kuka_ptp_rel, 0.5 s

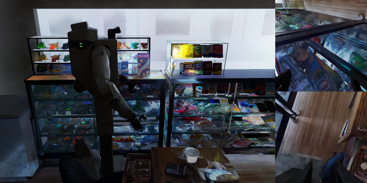R joints -16 -77 80 118 -81 2 -29, 299 -301 -259, 52 19 -83, 16 -98 -13, 34. L joints -39 -3 6 -136 -89 -7 48, 352 248 -100, 75 1 -66, -66 1 -75, 89. Camera 62 -1807 640, 13 93 -34, 99 -14 0

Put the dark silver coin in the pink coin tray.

R: PTP_REL {A1 -5.93, A2 2.94, A3 -2.35, A4 8.20, A5 2.48, A6 -13.91, A7 -0.71}
R: GRIP(33.1)
L: GRIP(89.0)
